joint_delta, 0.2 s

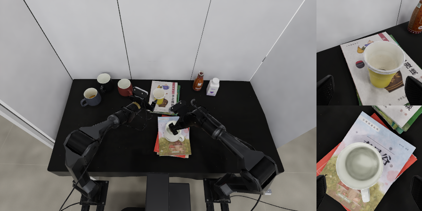R joints 37 80 -66 -1 57 2, 268 -117 173, 31 22 -92, 57 -82 0, 99. L joints -30 105 -64 0 -8 1, 443 38 135, 75 -46 -48, -52 -85 0, 88. Camera -117 3 970, 52 -2 -85, -2 -100 1

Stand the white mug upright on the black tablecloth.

R508518486503495492500 L496519485520480475499
